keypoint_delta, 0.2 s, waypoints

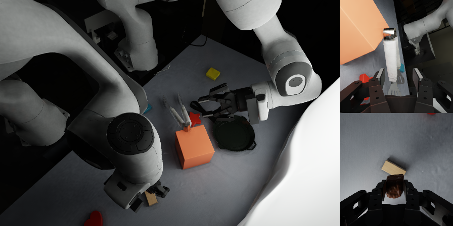R -59 604 139, 0 100 0, -80 0 61, 31. L 119 577 389, -93 36 1, -32 -85 42, 48. Camera 701, 0 84 53, 100 0 0

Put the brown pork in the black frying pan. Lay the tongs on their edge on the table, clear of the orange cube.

R500500500475500519525500481 L498513496499487507496496502
